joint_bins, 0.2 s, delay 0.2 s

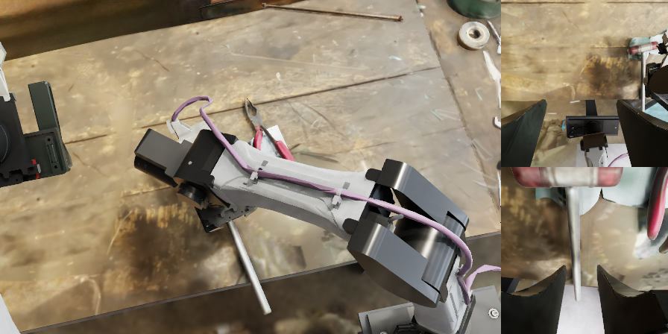R joints 52 112 86 -58 9 38, 229 58 62, 20 0 -98, 22 -97 5, 39. L joints 11 85 111 -87 6 10, 273 274 307, 48 -1 -88, -1 -100 1, 87. Camera 3 10 856, 36 0 -93, -18 -98 -7

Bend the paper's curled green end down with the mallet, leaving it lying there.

134 120 128 124 135 131 112 128 128 128 128 128 128 255
